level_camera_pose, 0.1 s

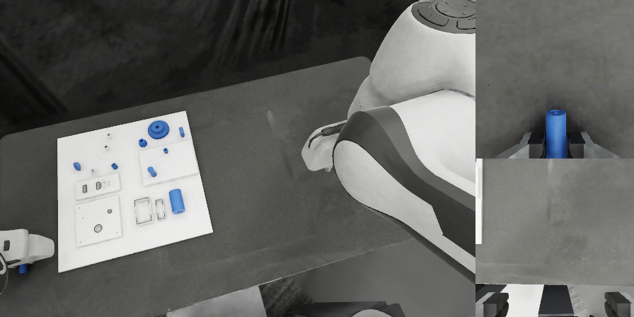R 198 474 228, 2 100 -3, 96 -1 29, 78. L -531 777 93, 0 100 0, 97 0 25, 18. Camera 790, -1 90 43, 100 1 0
R550619307502600497596499529078 L367694273500600500597500525018

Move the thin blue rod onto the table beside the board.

L367695273500600500597500526024
